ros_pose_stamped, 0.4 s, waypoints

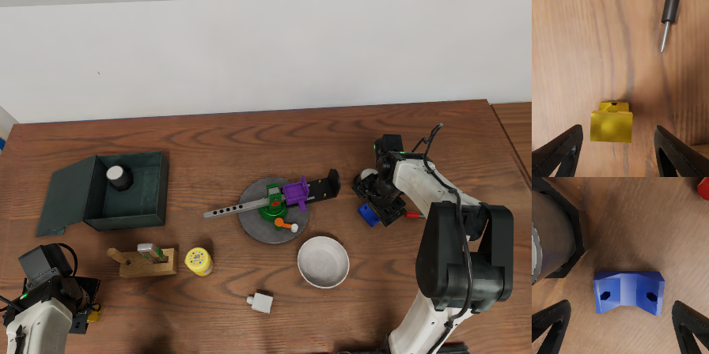R 368 -306 47, 6 -7 -100, -87 -49 -1, 80. L 162 406 82, 6 36 -93, 99 -12 1, 57. Camera 55 -3 819, 48 -3 -88, -6 -100 -1
right_pose: {position: {x: 0.3682, y: -0.3060, z: 0.0469}, orientation: {x: 0.861, y: -0.506, z: 0.044, w: 0.018}}
right_gripper: {position: 0.0804}
left_pose: {position: {x: 0.1618, y: 0.4058, z: 0.0820}, orientation: {x: -0.736, y: -0.651, z: -0.143, w: 0.118}}
left_gripper: {position: 0.0574}

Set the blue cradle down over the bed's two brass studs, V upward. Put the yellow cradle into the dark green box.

right_pose: {position: {x: 0.3591, y: -0.3060, z: 0.0264}, orientation: {x: 0.862, y: -0.505, z: 0.037, w: 0.020}}
right_gripper: {position: 0.0801}
left_pose: {position: {x: 0.1555, y: 0.4031, z: 0.0571}, orientation: {x: -0.748, y: -0.642, z: -0.126, w: 0.111}}
left_gripper: {position: 0.0562}
